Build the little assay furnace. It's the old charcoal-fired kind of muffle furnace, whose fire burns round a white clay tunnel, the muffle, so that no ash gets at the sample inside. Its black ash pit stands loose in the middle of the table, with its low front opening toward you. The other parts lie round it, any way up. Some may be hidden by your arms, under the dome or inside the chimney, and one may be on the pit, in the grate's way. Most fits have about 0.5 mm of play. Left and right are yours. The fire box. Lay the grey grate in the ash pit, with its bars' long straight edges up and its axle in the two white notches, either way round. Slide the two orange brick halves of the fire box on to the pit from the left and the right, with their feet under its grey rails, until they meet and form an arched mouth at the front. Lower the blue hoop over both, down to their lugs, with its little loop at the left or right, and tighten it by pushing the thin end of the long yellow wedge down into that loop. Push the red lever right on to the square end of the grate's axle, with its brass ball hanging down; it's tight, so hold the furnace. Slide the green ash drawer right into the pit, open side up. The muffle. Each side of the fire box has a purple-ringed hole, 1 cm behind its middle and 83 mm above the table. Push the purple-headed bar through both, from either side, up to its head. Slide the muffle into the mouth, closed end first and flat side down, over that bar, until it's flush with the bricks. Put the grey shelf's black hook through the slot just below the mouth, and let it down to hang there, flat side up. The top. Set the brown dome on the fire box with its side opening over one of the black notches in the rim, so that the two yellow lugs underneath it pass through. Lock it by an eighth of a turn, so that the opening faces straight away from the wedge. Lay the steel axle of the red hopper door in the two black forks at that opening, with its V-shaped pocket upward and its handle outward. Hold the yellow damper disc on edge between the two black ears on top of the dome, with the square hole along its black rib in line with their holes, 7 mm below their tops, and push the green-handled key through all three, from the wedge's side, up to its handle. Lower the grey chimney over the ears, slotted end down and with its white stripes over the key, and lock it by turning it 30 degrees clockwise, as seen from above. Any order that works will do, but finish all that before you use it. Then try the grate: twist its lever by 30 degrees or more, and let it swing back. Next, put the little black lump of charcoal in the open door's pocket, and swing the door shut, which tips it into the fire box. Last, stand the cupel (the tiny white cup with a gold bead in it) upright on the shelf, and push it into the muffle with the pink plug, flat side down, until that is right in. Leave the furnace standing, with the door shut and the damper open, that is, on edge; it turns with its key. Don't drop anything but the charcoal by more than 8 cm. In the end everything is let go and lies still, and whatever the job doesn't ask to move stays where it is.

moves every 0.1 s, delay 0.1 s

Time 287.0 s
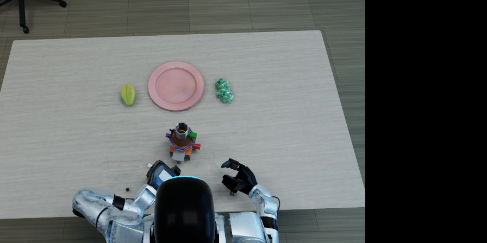C567 R532730302436428525488542590035e557717239 L479745300487596525578494562032e430702273

R500500500500500500505 L484526498474467491500
R500500500500500500505 L485531499476469491500
R500500500500500500505 L489530500484478494500
R500500500500500500505 L492526501491487496500
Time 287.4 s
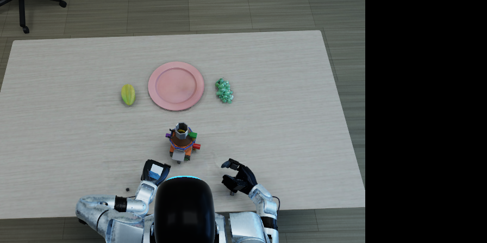C567 R532730302436428525488542590035e557717239 L474755299493600493551510585032e431706269

R500500500500500500505 L498515502497495498500
R500500500500500500505 L499507501
R500500500500500500505
R500500500500500500505
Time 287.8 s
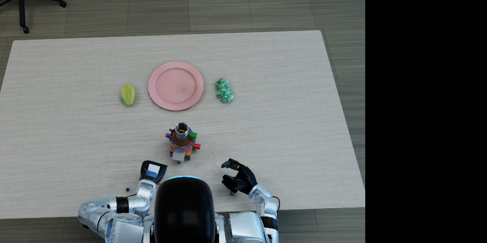C567 R532730302436428525488542590035e557717239 L473758299495599490548511587032e432708267

R500500500500500500505
R500500500500500500505 L501509499
R500500500500500500505 L501519498
R500500500500500500505 L500522498
R500500500500500500505 L499519499
